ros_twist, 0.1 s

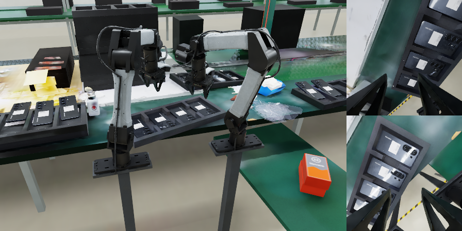R 207 -139 157, 21 -16 -97, -71 -70 -4, 63. L 346 42 154, 14 -5 -99, -81 -57 -8, 63. Camera -754 239 646, 83 -22 -50, -26 -97 0

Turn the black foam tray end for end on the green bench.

right_twist: {linear: {x: -0.020, y: 0.051, z: -0.073}, angular: {x: 0.05, y: 0.03, z: -0.44}}
right_gripper: {position: 0.062}
left_twist: {linear: {x: 0.012, y: -0.073, z: -0.084}, angular: {x: 0.15, y: 0.16, z: -0.48}}
left_gripper: {position: 0.062}
